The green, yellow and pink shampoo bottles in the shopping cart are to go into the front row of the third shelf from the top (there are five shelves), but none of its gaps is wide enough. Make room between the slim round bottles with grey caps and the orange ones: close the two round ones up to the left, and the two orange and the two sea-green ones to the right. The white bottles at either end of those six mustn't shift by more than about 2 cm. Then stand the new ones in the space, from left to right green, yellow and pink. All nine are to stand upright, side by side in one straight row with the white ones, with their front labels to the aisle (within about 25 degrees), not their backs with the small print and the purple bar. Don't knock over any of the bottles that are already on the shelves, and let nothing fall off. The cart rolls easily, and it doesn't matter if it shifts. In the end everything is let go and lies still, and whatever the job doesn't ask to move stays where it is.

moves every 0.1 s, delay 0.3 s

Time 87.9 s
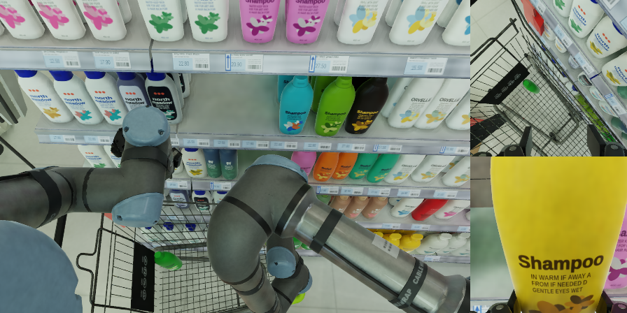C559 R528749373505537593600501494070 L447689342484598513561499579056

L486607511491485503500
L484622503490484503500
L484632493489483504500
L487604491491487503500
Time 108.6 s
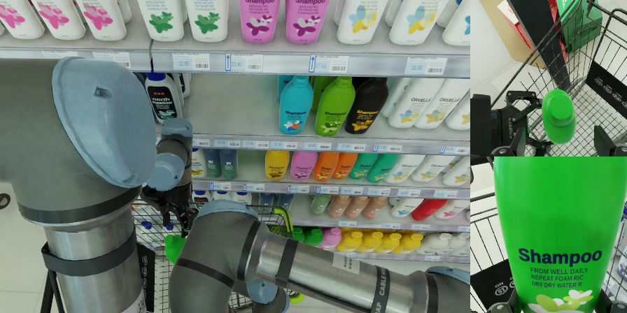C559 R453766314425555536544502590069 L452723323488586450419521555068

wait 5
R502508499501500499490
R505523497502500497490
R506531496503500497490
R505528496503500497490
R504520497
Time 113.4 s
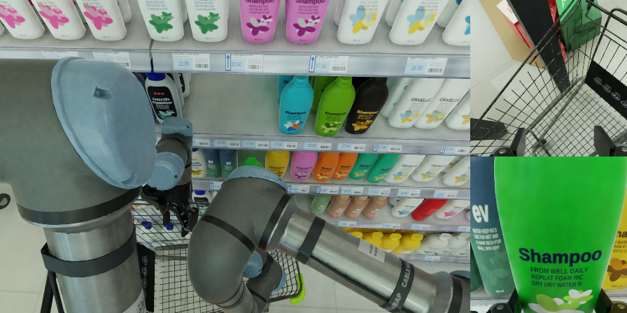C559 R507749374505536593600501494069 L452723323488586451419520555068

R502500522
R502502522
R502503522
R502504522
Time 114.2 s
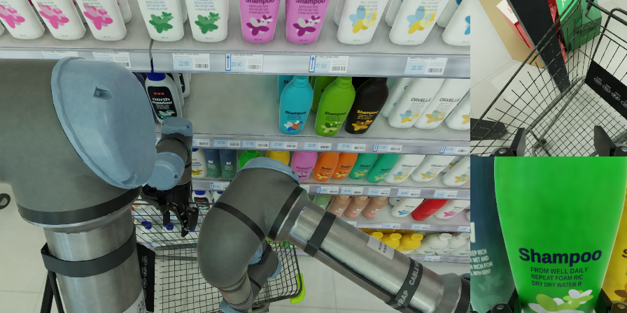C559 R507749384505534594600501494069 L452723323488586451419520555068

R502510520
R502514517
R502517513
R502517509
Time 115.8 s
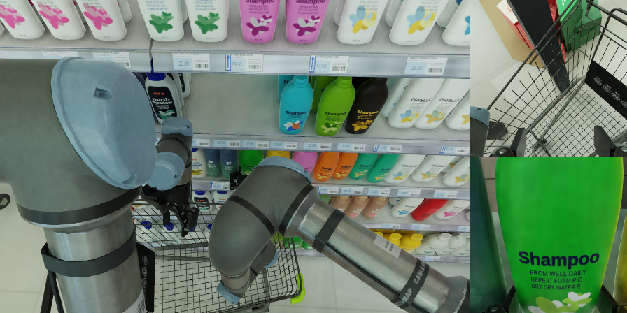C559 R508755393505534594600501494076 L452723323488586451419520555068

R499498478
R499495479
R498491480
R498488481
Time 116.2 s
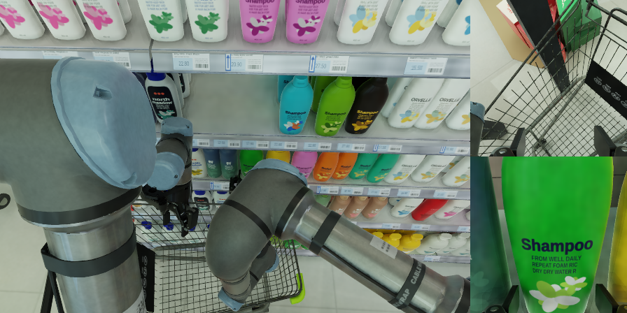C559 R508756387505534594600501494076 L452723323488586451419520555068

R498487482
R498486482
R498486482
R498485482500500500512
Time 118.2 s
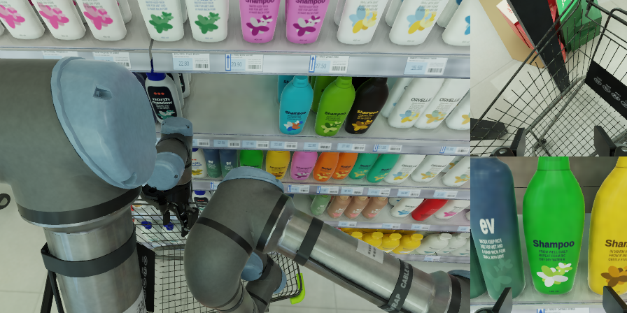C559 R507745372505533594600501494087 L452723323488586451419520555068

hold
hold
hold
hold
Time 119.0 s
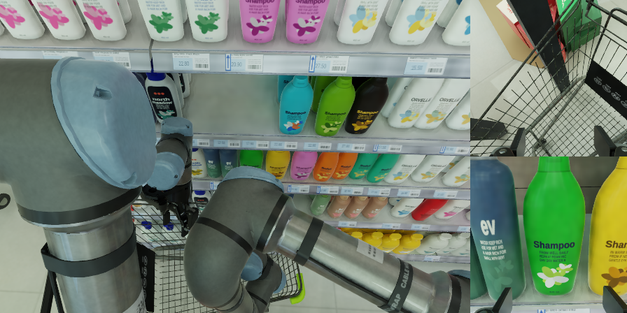C559 R506745372505533594600501494087 L452723323488586451419520555068

hold
hold
hold
hold
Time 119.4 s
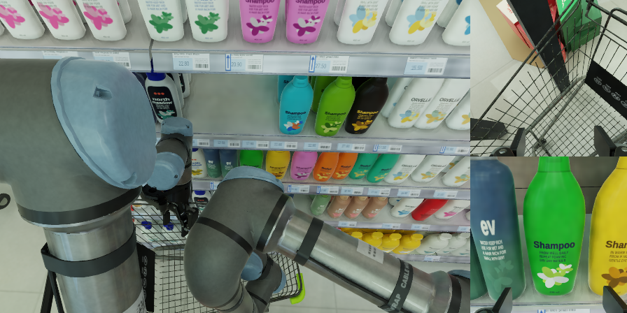C559 R507745372505533594600501494087 L452723323488586451419520555068

done
